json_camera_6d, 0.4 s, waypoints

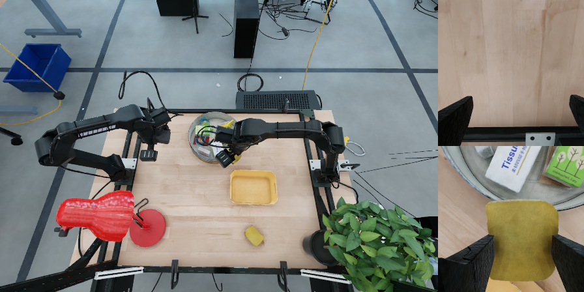R 62 33 841, -16 31 94, 74 -59 32, 45. L -279 2 858, 1 41 91, -1 91 -41, 79. Camera 910, -1 -41 -91
{"right": {"position": [0.062, 0.033, 0.841], "rotation": [-0.649, -0.748, 0.141, 0.745, -0.586, 0.320], "gripper": 0.045}, "left": {"position": [-0.279, 0.002, 0.858], "rotation": [1.000, 0.005, -0.012, -0.009, 0.911, -0.412], "gripper": 0.079}}

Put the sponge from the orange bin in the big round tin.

{"right": {"position": [-0.003, -0.015, 0.901], "rotation": [-0.381, -0.906, 0.183, 0.912, -0.336, 0.234], "gripper": 0.000}, "left": {"position": [-0.279, 0.002, 0.858], "rotation": [1.000, 0.004, -0.012, -0.009, 0.911, -0.412], "gripper": 0.080}}
